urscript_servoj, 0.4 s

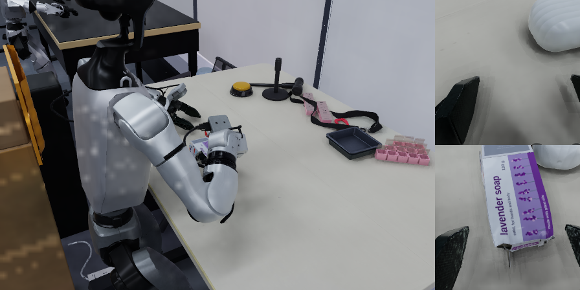R joints -28 -37 30 -31 18 57 44, 225 -5 45, 12 76 -64, 98 -18 -3, 82. L joints -1 41 12 8 -20 11 -53, 289 230 19, 69 -57 -44, -62 -78 4, 82. Camera -193 -736 612, 43 73 -53, 86 -50 0
servoj([-0.4958, -0.6509, 0.5246, -0.5433, 0.3100, 0.9957, 0.7673]) # right
rq_move(0) # right
servoj([-0.0181, 0.7119, 0.2083, 0.1427, -0.3569, 0.1894, -0.9230]) # left
rq_move(0) # left

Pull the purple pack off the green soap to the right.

servoj([-0.4739, -0.5825, 0.6243, -0.4307, 0.2344, 0.8851, 0.7128]) # right
